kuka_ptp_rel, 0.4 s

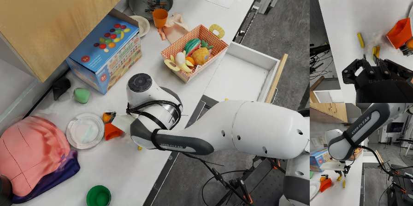R joints 36 35 -16 -96 13 130 86, 634 260 24, 1 2 -100, 95 31 2, 34. Camera 348 439 906, 34 -29 -89, -65 -76 0

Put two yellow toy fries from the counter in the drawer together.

PTP_REL {A1 0.45, A2 -2.33, A3 -0.59, A4 0.13, A5 -0.27, A6 -0.38, A7 0.20}
GRIP(34.0)
